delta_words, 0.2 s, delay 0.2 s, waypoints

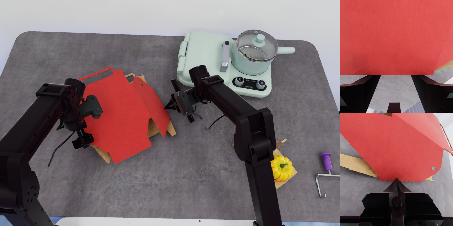R 16 834 478, -74 68 0, -43 -47 77, 0. L -276 785 337, -3 100 -1, 49 0 -87, 70. Camera 850, 3 88 48, 100 -3 0

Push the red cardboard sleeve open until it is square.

R left 7 down 2 near 4 tipright 1 L right 20 up 14 away 8 tipnear 1 open 1
